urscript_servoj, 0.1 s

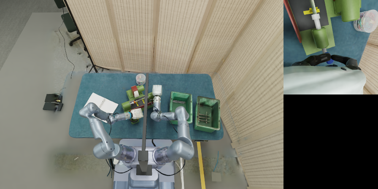R joints 73 -101 26 -77 -13 80 -59, 556 -80 183, 34 7 -94, 91 22 35, 0, tips 2 108 95, -19 116 128, -26 79 87, -42 75 79, -59 69 78. L joints -65 -74 4 -102 75 36 37, 336 68 95, 6 6 -100, 17 -98 -5, 17, tips 1 94 114, 21 114 143, 30 69 105, 44 68 91, 58 62 77. Camera -152 -7 1407, 48 3 -88, 3 -100 -2
servoj([1.2747, -1.7638, 0.4485, -1.3459, -0.2347, 1.4019, -1.0332]) # right
rq_move(255) # right
set_thumb([0.002, 0.108, 0.095]) # right
set_index([-0.019, 0.116, 0.128]) # right
set_middle([-0.026, 0.079, 0.087]) # right
set_ring([-0.042, 0.075, 0.079]) # right
set_little([-0.059, 0.069, 0.078]) # right
servoj([-1.1359, -1.2907, 0.0623, -1.7738, 1.3045, 0.6218, 0.6459]) # left
rq_move(214) # left
set_thumb([0.001, 0.094, 0.114]) # left
set_index([0.021, 0.114, 0.143]) # left
set_middle([0.030, 0.069, 0.105]) # left
set_ring([0.044, 0.068, 0.091]) # left
set_little([0.058, 0.062, 0.077]) # left

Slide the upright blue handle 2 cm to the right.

servoj([1.2819, -1.7941, 0.4464, -1.3119, -0.2393, 1.4048, -1.0263]) # right
set_index([-0.019, 0.115, 0.128]) # right
servoj([-1.1508, -1.2946, 0.0545, -1.7241, 1.3500, 0.6006, 0.5761]) # left
rq_move(255) # left
